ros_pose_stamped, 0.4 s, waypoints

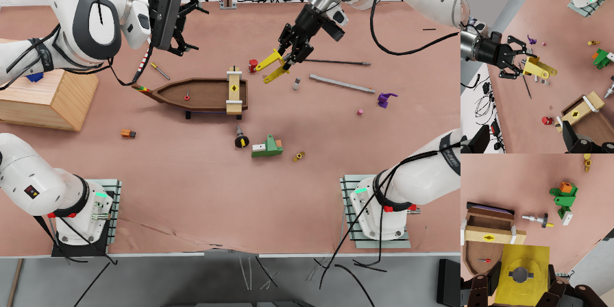R 377 -168 307, -38 48 -79, -92 -30 26, 58. L 353 72 463, 27 -72 -64, -66 35 -67, 88. Camera -225 8 1027, 37 -1 -93, -2 -100 0
right_pose: {position: {x: 0.3770, y: -0.1681, z: 0.3072}, orientation: {x: -0.742, y: 0.587, z: 0.316, w: 0.075}}
right_gripper: {position: 0.0585}
left_pose: {position: {x: 0.3531, y: 0.0718, z: 0.4625}, orientation: {x: 0.382, y: -0.820, z: 0.425, w: 0.035}}
left_gripper: {position: 0.0882}

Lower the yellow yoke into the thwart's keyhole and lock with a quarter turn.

right_pose: {position: {x: 0.3901, y: -0.1091, z: 0.3425}, orientation: {x: -0.694, y: 0.537, z: 0.461, w: 0.131}}
right_gripper: {position: 0.0187}
left_pose: {position: {x: 0.3535, y: 0.0534, z: 0.4520}, orientation: {x: 0.358, y: -0.826, z: 0.435, w: 0.022}}
left_gripper: {position: 0.0878}
